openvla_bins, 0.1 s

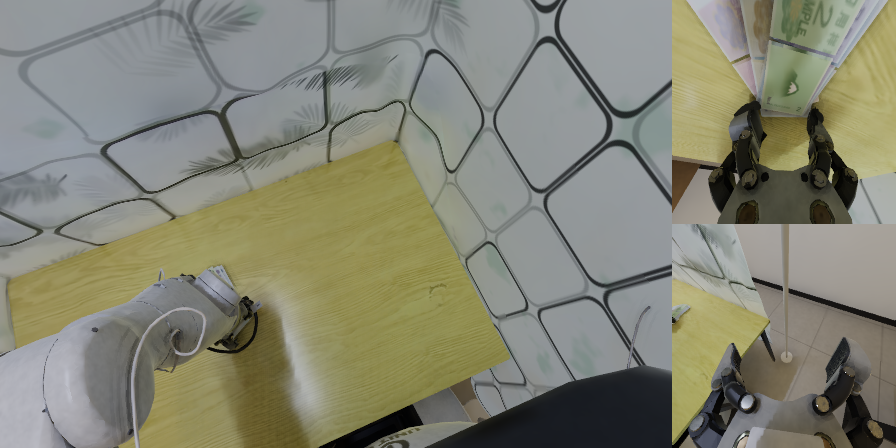R 445 -211 720, -74 -48 47, 63 -73 27, 120. L -208 215 875, 0 33 94, 60 -75 27, 61. Camera 912, 0 -34 -94

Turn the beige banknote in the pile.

128 128 128 128 128 128 255 128 127 126 128 128 129 103
